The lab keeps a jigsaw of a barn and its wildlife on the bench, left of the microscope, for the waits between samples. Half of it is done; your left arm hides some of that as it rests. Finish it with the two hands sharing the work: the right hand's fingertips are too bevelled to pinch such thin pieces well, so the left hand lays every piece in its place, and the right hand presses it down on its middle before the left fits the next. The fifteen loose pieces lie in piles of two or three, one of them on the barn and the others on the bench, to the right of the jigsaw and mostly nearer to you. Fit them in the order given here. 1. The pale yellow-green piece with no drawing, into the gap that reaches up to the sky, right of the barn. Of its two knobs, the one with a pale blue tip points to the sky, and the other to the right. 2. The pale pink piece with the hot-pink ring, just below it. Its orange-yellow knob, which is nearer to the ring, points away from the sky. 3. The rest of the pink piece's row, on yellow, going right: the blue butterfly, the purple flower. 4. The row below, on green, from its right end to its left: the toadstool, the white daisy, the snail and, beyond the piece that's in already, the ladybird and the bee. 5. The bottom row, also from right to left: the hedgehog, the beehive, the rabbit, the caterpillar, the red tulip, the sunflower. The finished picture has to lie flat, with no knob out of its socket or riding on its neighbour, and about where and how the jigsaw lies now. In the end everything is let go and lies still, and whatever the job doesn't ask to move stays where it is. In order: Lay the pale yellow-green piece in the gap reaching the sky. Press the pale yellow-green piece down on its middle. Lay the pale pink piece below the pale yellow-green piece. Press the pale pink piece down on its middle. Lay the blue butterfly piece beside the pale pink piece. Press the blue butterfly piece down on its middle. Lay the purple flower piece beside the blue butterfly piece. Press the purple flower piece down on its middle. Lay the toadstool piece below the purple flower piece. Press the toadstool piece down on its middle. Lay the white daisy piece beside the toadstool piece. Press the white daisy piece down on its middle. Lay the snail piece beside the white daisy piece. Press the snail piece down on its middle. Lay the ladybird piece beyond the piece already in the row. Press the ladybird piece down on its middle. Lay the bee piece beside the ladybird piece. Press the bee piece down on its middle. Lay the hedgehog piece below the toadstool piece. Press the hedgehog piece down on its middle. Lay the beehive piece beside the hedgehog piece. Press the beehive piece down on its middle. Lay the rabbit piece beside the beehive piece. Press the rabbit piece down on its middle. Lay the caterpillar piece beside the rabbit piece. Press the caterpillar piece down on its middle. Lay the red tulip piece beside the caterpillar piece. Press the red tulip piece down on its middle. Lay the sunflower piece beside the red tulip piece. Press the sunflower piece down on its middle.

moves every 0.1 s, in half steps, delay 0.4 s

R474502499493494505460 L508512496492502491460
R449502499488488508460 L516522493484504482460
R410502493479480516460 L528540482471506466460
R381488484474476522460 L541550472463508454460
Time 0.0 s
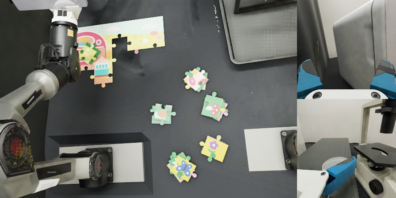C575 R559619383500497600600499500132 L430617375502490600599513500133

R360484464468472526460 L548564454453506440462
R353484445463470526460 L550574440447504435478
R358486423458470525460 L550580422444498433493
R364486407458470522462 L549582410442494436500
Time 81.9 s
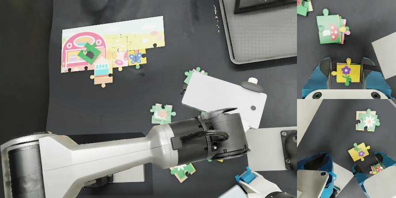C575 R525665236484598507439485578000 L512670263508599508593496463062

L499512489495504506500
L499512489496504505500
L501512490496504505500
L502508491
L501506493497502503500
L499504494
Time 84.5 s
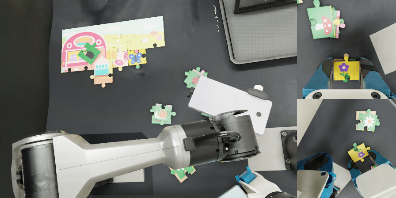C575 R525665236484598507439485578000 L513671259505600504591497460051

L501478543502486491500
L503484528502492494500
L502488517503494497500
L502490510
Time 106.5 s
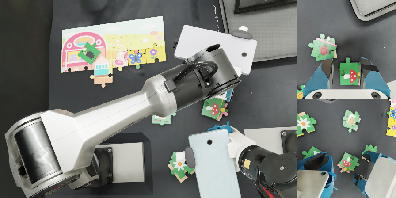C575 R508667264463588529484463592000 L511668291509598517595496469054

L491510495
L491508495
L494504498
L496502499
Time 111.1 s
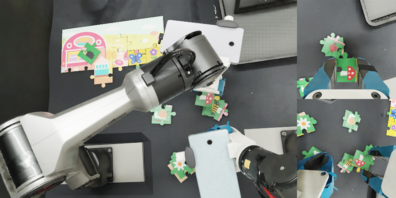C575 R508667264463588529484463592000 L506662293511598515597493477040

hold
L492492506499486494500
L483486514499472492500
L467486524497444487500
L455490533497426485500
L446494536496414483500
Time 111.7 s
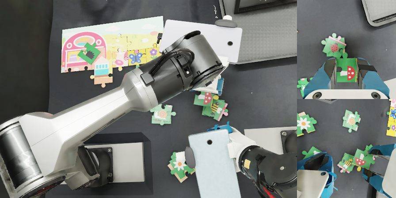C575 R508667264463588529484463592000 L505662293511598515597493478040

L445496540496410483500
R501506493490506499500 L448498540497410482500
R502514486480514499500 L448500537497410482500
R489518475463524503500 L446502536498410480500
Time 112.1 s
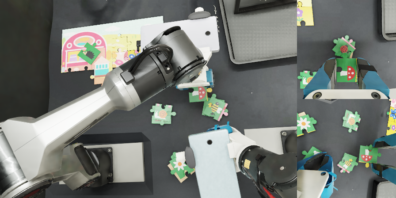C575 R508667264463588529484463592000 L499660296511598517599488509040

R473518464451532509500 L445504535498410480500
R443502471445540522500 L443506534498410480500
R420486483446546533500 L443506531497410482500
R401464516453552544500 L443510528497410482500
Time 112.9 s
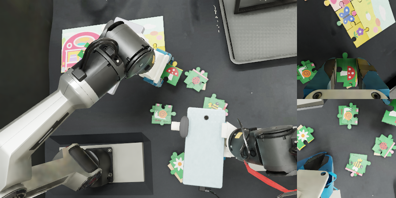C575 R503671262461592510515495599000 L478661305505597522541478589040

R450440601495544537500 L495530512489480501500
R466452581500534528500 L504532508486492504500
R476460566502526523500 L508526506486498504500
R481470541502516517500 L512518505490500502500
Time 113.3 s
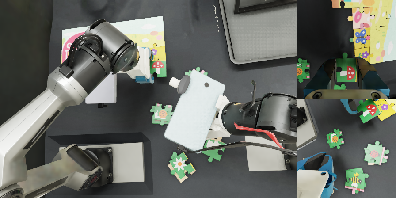C575 R490664273443581512543517589000 L469663308501598520499480598040

R485478527501510511500 L510516501492500501500
R489484517501506508500 L510512498493500499500
R490486512502504507500 L510508501
R491486514502504507500 L510504501
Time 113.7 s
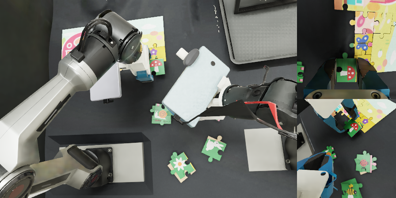C575 R486658284436574521554524580000 L468667310497599515493485599040

R490486512502504507500 L510502501
R492488509502504504500 L510502501
R495492506 L510502501
R497494503 L508502499
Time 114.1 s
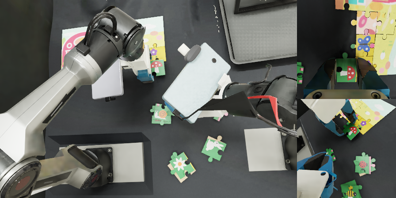C575 R485658285435573522555526579000 L468669310496599512493488599040

R496494502 L506502499
R496494502
R496494502
R497496500
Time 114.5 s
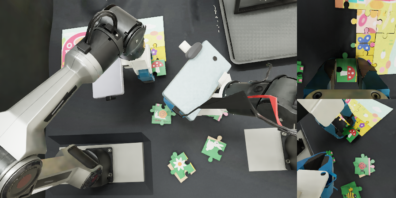C575 R485657287434572524557527578000 L469669310497599511493488599040

hold
hold
hold
L502504501499500502500
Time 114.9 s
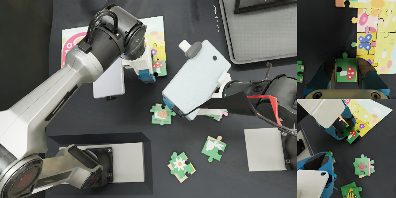C575 R484656287434571524557527578000 L469669309497599511493489599040

L502510501497500503500
L500512500496500505500
L498512499
L498508499496500502500
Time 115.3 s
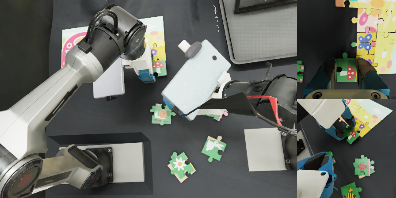C575 R484656287434571524557526578000 L469669310497599511493489599040

L498506499
hold
L497502497497500503500
L497502497
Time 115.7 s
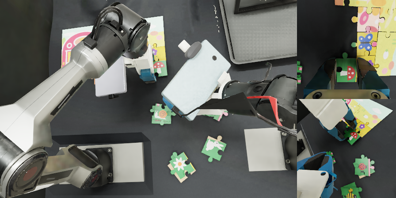C575 R484656287434571524557526578000 L469671310496599509493491599040

L497502497
L495502496
L497502497
hold
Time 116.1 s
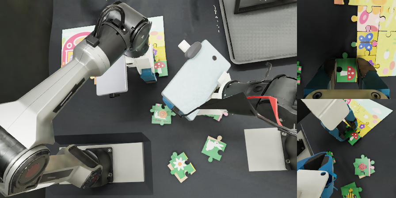C575 R484656287434571524557526578000 L470672310495600508494491599040

hold
hold
hold
hold
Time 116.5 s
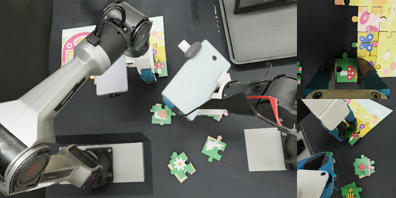C575 R484656287434571524557526578000 L469672310495600507494492599040

hold
L500500500500500500514
L500500500500500500506
hold
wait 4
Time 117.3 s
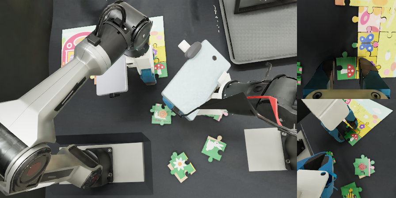C575 R484656287434571524557526578000 L469672310494600507494492600048

L499496502
L500494503501500498500
L502484504504500495500
L505476507508500494500
L497460516512494489500
L489450525514488486500
L460446542515472482500
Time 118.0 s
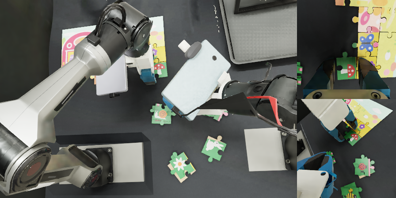C575 R484656287434571524557526578000 L469672310494600507494492600047

L433446556517458480500
L405450564515446479500
L387458567515440479500
L390466554512442479500
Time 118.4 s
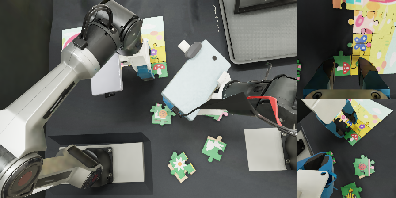C575 R484656287434571524557526578000 L468666312498599512489487599047

L399472549513448482500
L426478535512462486500
L447480529511472491500
L474484522511486493500
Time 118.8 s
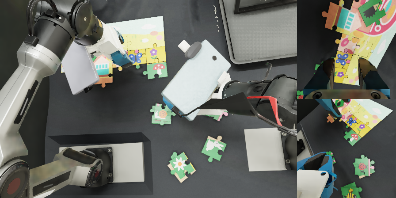C575 R484656287434571524557526578000 L451660321503598518459485590047

L492486516508494496500
L501488514508498496500
L503490513507498498500
L503488513507498498500
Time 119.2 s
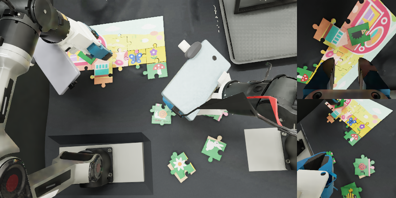C575 R484656287434571524557526578000 L438658324504598521440486578047

L503490513507498498500
L502492510507498498500
L502494507
hold
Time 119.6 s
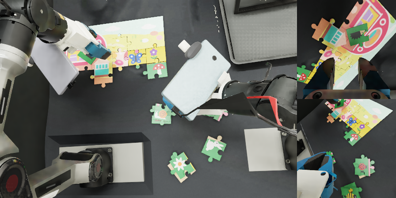C575 R484656287434571524557526578000 L437658325505597522438485577047

hold
L500504497
L500502497
hold
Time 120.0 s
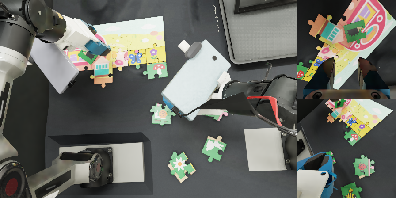C575 R484656287434571524557526578000 L438656327505596526438483577047

hold
hold
R484494513502496494500
R470488524503492487500
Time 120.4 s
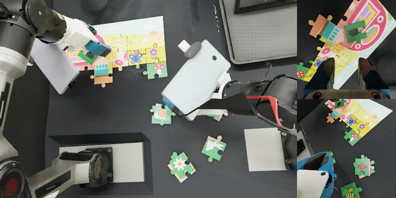C575 R484656287434571524557526578000 L438657327505597525438483576047

R452490551505488475500
R447500573507484464500
R455524595506484453500
R463544607505484447500
R486568592501488449500
R504582573498492452500
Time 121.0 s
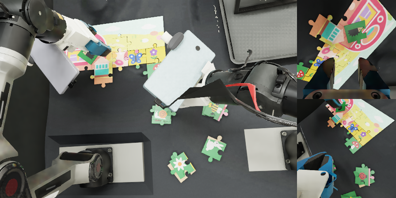C575 R477653292438575523555521581000 L438657327505597525438483576047

R518576541495496465500
R523562519495498475500
R523548504494500482500
R520540498493500486500
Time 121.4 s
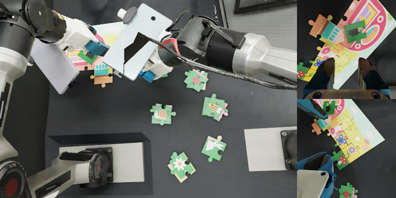C575 R468659309457588521552506585000 L438657327505597525438483576047

R519536495495500488500
R521534494493500489500
R521532494495500491500
R522530492495500491500
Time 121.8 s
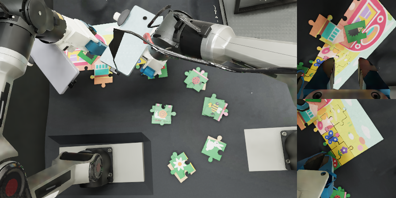C575 R470669312468593518551501586000 L438657327505597525438483576047

R522526492495500491500
R522526492495500491500
R522526492495500491500
R522526492495500491500
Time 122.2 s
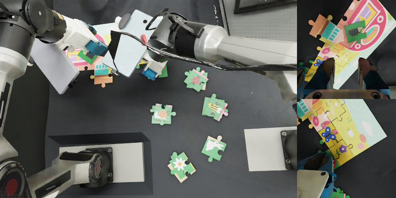C575 R471673312471594516551501586000 L438657327505597525438483576047

R522524492495500491500
R523524491495500491500
R523524491495500491500
R522524492496500492500
R517508496498500496500
R511492499500500500500
R508480499502500501500
R507470501503500505500
R502444504507500511500
R494418508512500517500
R485422508512500517500
R481436510510498516500
R485456508507498511500
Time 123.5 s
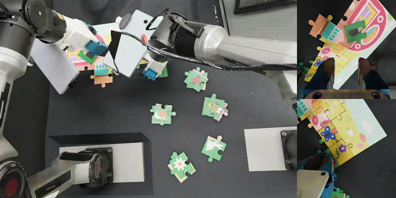C575 R472673312472595516552501586000 L438657327505597525438483576047

R486462507507500511500
R485462506507500511500
R485462506507500511500
R485468506505500509500
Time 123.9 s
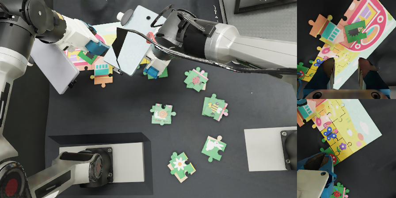C575 R473668312469593518552500586000 L438657327505597525438483576047

R488478505503500505500
R489488504
R492490504
R495494503
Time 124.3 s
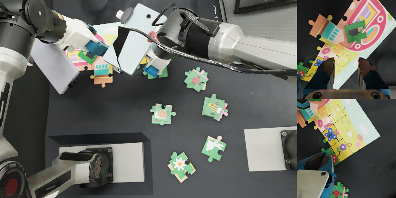C575 R472665312467593519551500586000 L438657327505597525438483576047

R496496502
hold
hold
hold
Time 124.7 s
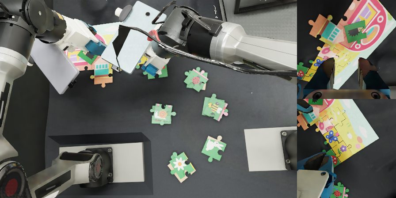C575 R471664313466592520551500586000 L438657327505597525438483576047

hold
hold
R501498477503492500500 L500500500500500500505
R499494455506484499500 L500500500498500499505
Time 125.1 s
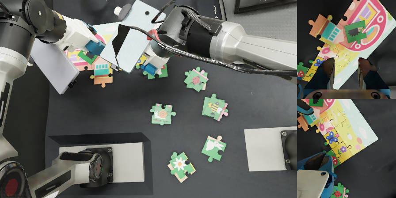C575 R471663313466592520552500586000 L438657327505597525438483576047

R502488416511470499500
R507488391515460497500
R518486369520450498500 L523492491503512503500
R526486360523446498500 L547482484506522502500
R535490358524440502500 L590482461510542503500
R544492360526438503500 L622486438509558505500
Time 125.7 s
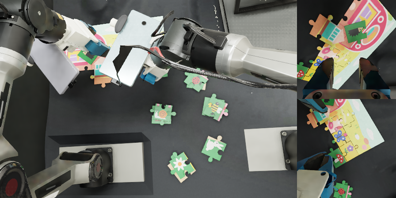C575 R470661305463591521542497591000 L438657326506597525437484576051

R556498364525434508500 L636496415508570506500
R563502368525432508500 L635500407508574506500
R572508373524426512500 L624506392509576508500
R580514376524422515500 L616510383509576508500
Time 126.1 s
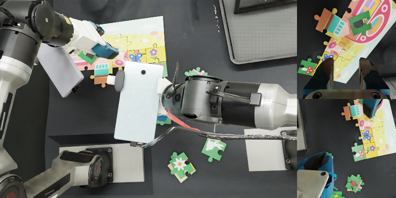C575 R474657282456588519512485598000 L446654323509596528448481583051

R585522389524418518500 L601516373508578506500
R586528397523418519500 L590518370508580506500
R585536407520418522500 L574522361509584508500
R586542413516418524500 L564524355509584508500
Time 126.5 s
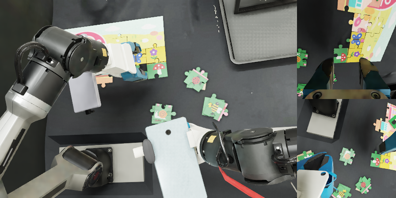C575 R484656259445583510474471592000 L468654306517595525486477596051

R576544428513424522500 L542530350508586509500
R567544441512432520500 L527534348508588509500
R549536457508448515500 L511534374505576512500
R538530470507460514500 L505534397503562513500
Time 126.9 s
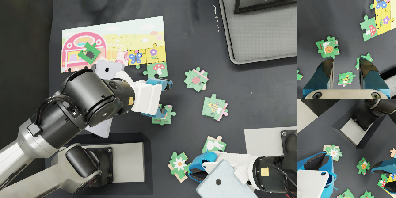C575 R497659241435575490440456566000 L482658283523596518531475592051

R521518484505478507500 L503532434499540517500
R511514493505488504500 L502536457495526522500
R506510499 L503532474495516522500
R505510504 L504526477495512519500
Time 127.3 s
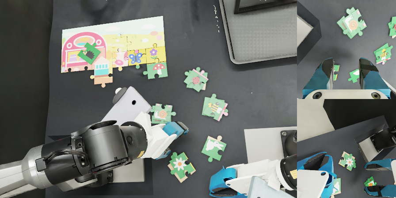C575 R507664232433568469426446541000 L486663259524597509569476568051

R505510504 L503518481496508515500
R504512508 L502514486495506512500
R502512510 L499512489498506509500
R502510507 L499508492499506507500
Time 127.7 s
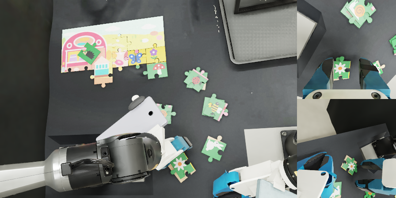C575 R508665229434566465425444535000 L487668252515599505580485558051

R502506504 L498506493499504504500
L498502496
L498502496
L498502496
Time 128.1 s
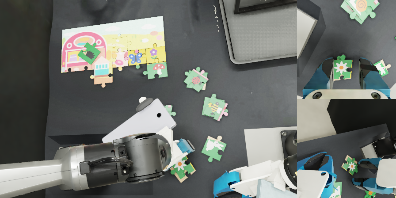C575 R509666230434566465425443535000 L487670251510599502582490557051

hold
hold
hold
hold
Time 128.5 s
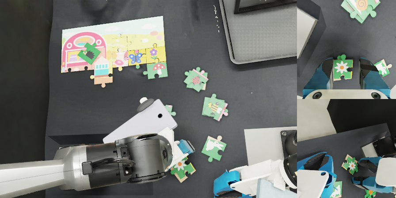C575 R509666230434567465425443534000 L487670250510600502582491556051

hold
hold
hold
L500502500
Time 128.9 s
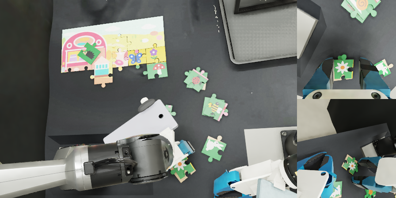C575 R509666230434567465425443534000 L487670250509600502583492556051

L497502500499500502500
L497506497498502506500
L498510496495502509500
L499512494495502509500
L499512494496502507500
L498508496498502506500
L498506496498500506500
L498504499
L498504499
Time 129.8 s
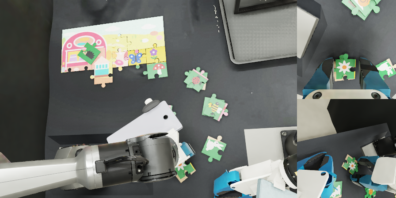C575 R509666230434567465425443534000 L487672249504600500584497554051

hold
L498504499500500503500
L500502500
L497502500
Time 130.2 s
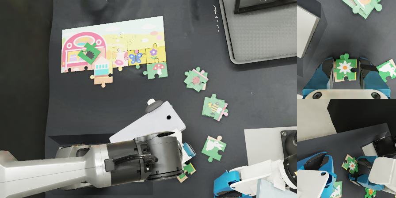C575 R509666230434567465425443534000 L487673248502600499585499553051

L497502500499500502484
L499502502500500500484
L499502502500500500491
L499502502500500500495
L499502502500498500495
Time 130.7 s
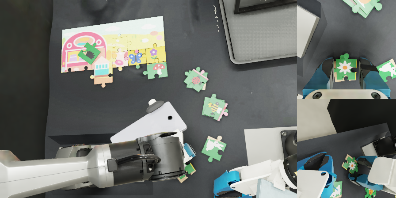C575 R509666230434567465425443534000 L487673248501600498585500553048

L499502502500500500495
L500500500501500498505
L502496501
L506484502502500491500
L510474503502500486500
L517458511502496478500
L523448519503492474500
L520450535504486477500
